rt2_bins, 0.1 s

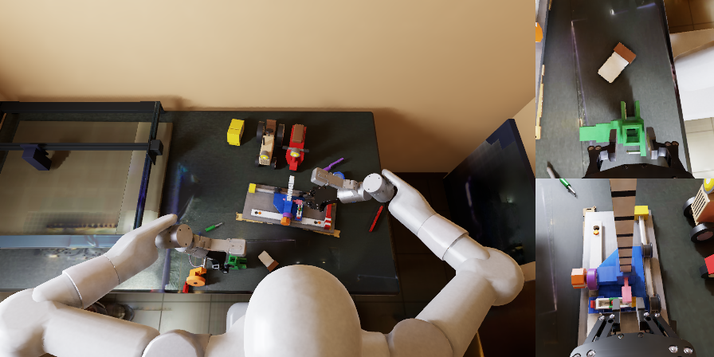R 469 -79 86, 12 74 -66, 99 -17 -1, 18. L 271 172 86, -3 -50 -87, -100 7 0, 36. Camera 36 52 1191, 42 0 -91, 0 -100 0

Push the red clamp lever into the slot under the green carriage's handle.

0 128 128 128 128 128 128 190 127 128 128 128 128 128 123
